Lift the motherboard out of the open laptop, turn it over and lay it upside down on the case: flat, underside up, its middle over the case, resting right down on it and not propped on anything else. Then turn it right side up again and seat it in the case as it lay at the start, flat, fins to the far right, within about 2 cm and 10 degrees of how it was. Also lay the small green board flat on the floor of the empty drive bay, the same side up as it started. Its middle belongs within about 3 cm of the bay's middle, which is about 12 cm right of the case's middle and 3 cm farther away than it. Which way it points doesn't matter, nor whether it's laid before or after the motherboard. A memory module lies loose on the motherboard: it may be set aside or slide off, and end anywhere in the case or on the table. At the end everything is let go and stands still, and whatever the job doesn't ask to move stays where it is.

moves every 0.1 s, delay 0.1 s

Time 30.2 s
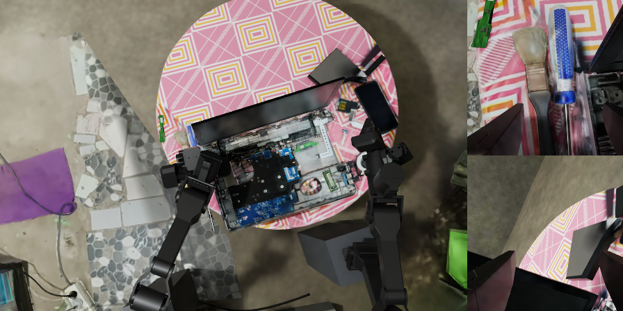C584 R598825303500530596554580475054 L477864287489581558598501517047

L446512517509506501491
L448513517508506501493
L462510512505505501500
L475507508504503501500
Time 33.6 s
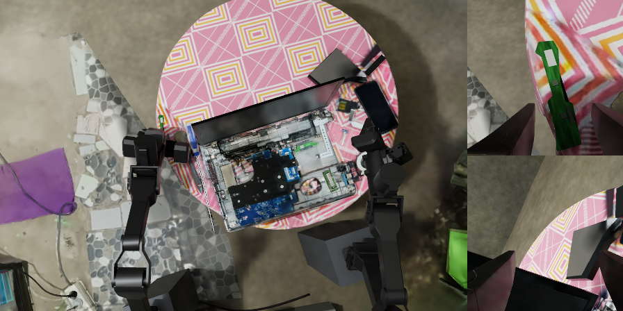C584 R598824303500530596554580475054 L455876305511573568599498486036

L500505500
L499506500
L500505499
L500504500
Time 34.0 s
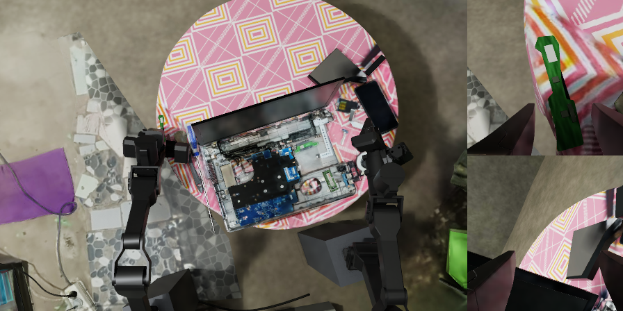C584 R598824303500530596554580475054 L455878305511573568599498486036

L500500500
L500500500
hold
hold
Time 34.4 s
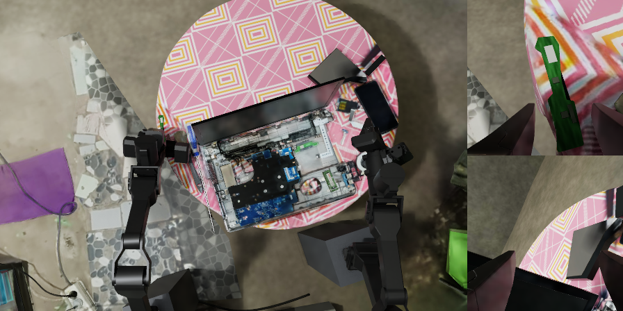C584 R598824303500530596554580475054 L455878305511572568599498486036

hold
L500501500500500500474
L499500500500500500474
L498500500500500500488
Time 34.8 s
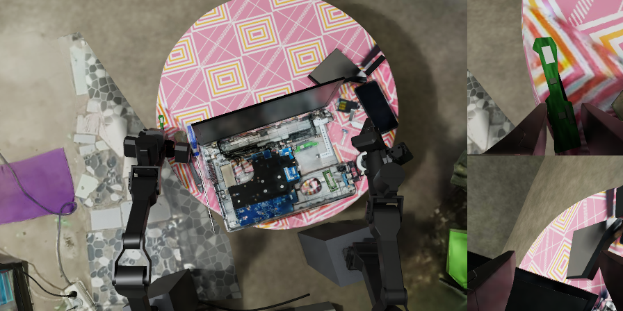C584 R598825303500530596554580475054 L455878305511572568599498486017

hold
hold
hold
L500495499500500500506
L500491498
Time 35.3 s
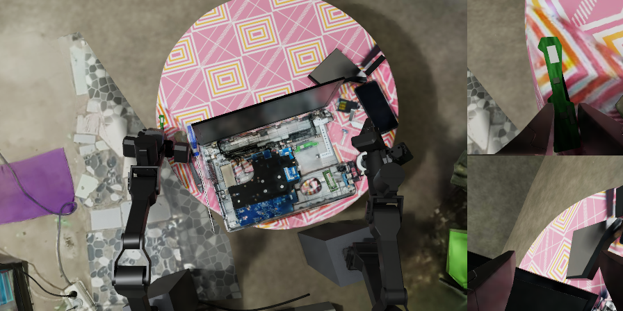C584 R598825303500530596554580475054 L455878305511572568599498486013

L501481492
L502471488
L502474487
L502481489
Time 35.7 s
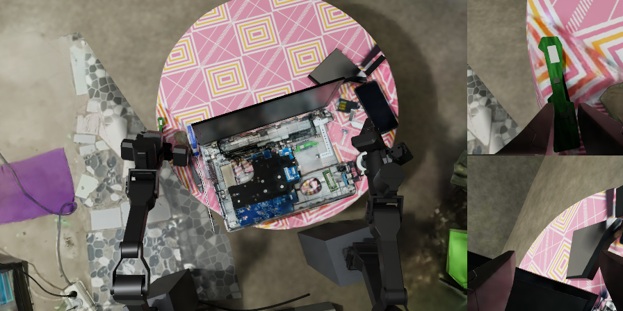C584 R598825303500530596554580475054 L455870302511573568599498486013

L501491494
L501496498
L501497501
L500497501
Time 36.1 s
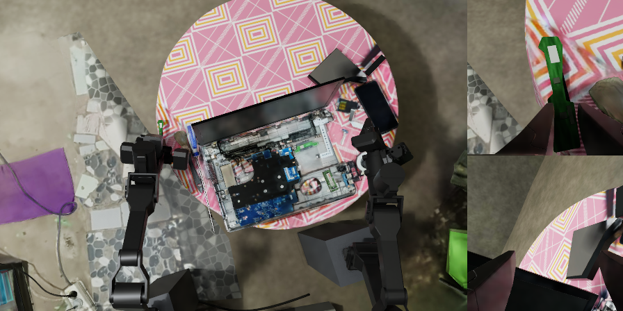C584 R598825303500530596554580475054 L455867300511573568599498486013

L500497501
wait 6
L506497493
L512494486500502500500
L523488471500504500500
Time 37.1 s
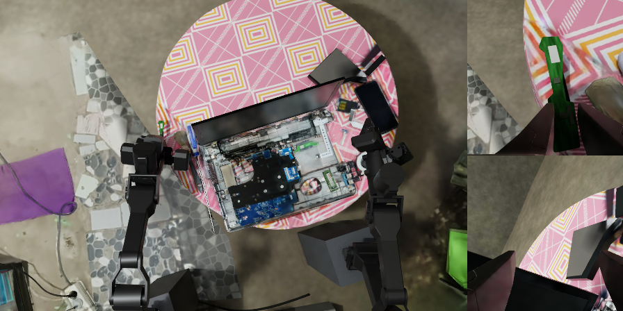C584 R598825303500530596554580475054 L457866298511573568599498486013

L530485460500505500500
L533485450500506500500
L531486447500506500500
L527491445499507500500
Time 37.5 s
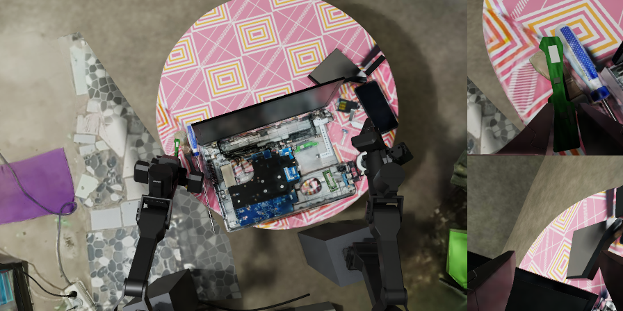C584 R598825303500530596554580475054 L469859282516572567598499478013

L525494444499507500500
L529495463499509500500
L534493483500509500500
L542490510500511500500
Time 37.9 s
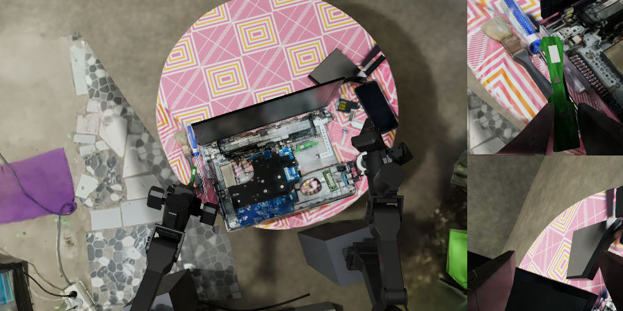C584 R598825303500530596554580475054 L480856264523573565595498468013

L550489526500512500500
L554491532500512500500
L557494529500513500500
L558499526499513500500
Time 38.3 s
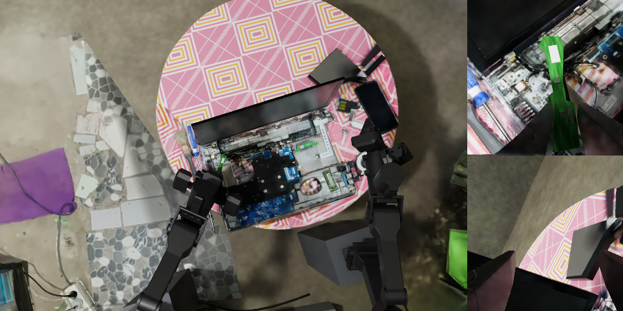C584 R598825303500530596554580475054 L500852274534573560588498453013

L559502524499513500500
L561506519500513500500
L562510515500513500500
L562513510500513500500
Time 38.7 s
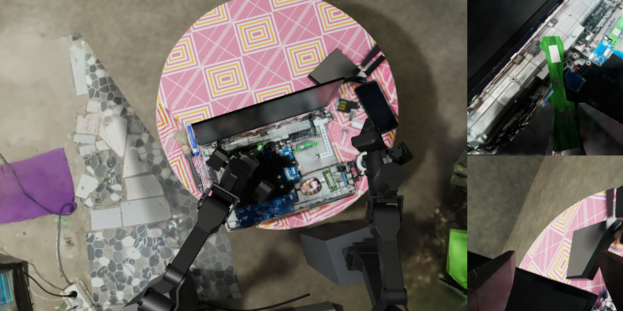C584 R598825303500530596554580475054 L525854283544573552578497438013

L562516507499513500500
L560518502499512500500
L558520498499512500500
L542516497500509500500
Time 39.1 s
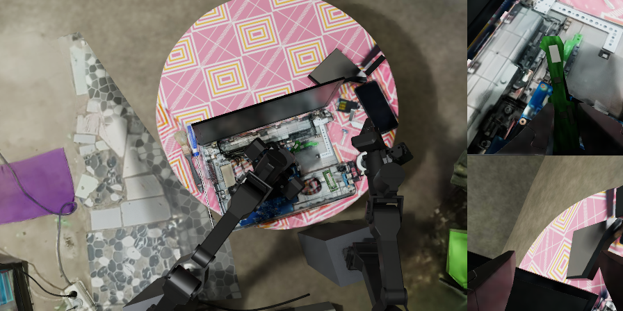C584 R598825303500530596554580475054 L549861285553574543566496425013

L528512497500506500500
L512505500
L504501500
hold
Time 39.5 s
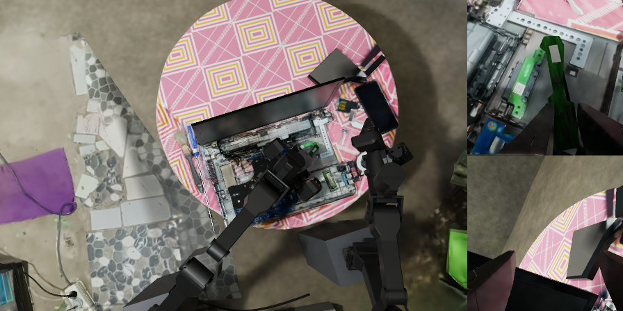C584 R598825303500530596554580475054 L559866284556574538560496420013

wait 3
L503503502
L506506504
L512510507
L516514508
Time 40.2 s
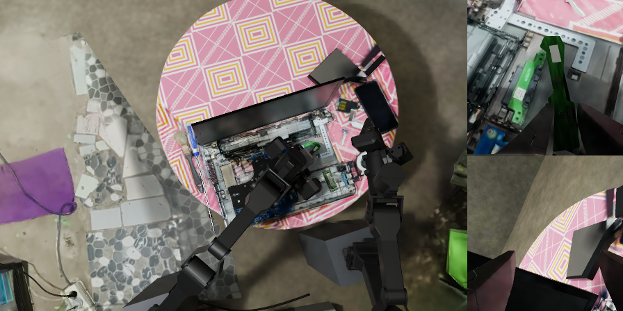C584 R598825303500530596554580475054 L561867285556574538560496420013

L513516507500499500500
L508516505
L504511502
L501507501
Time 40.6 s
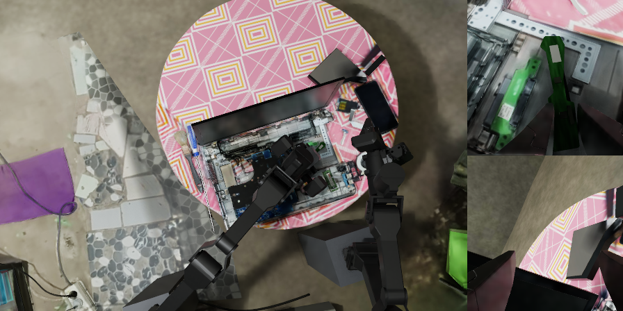C584 R598825303500530596554580475054 L565873287555574539561496421013

L500503500
hold
L500502500500500500514
L500502500500500500512
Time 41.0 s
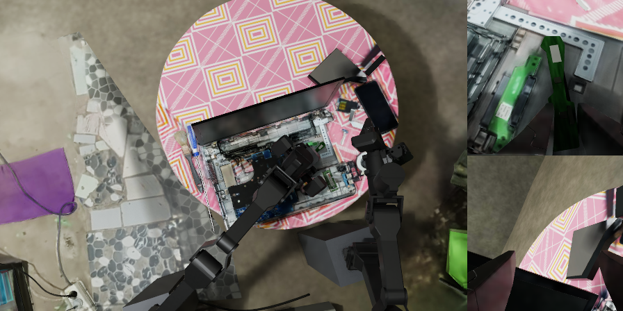C584 R598825303500530596554580475054 L565875287555574539561496421016

L500501500500500500505
hold
hold
hold
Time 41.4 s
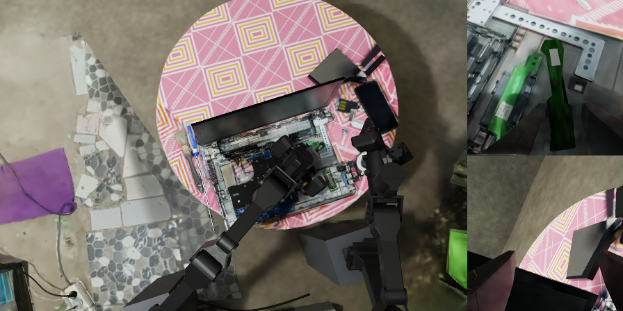C584 R598825303500530596554580475054 L565875287555574539561496421023

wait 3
L499493499
L497487498
L492478496499498501500
L488471495498496501500
L476480496495489502505
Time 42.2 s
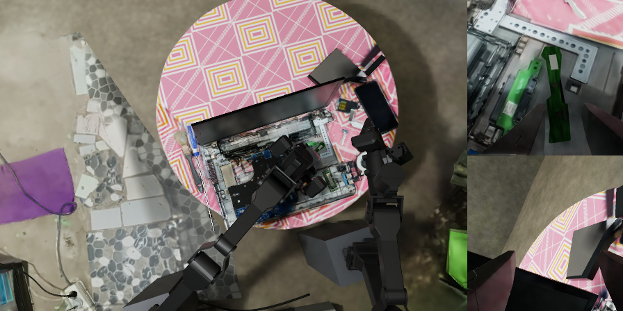C584 R598825303500530596554580475054 L564869286554574539562496421023

L467492499492482503505
L460502500490477503506
L457506499490475504500
L455505497491474504506
